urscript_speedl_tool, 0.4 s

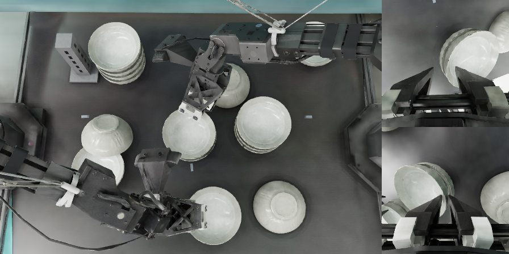R 12 723 233, -21 91 -35, 47 40 79, 9. L -22 730 6, 38 92 0, 92 -38 -2, 37. Camera 799, -1 96 26, 100 1 0

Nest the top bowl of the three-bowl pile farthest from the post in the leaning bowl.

speedl(in_tool([0.000, -0.001, -0.018, -0.01, 0.00, 0.00]), a=5) # right
rq_move(149) # right
speedl(in_tool([0.000, 0.008, -0.016, 0.00, -0.01, 0.01]), a=5) # left
rq_move(255) # left
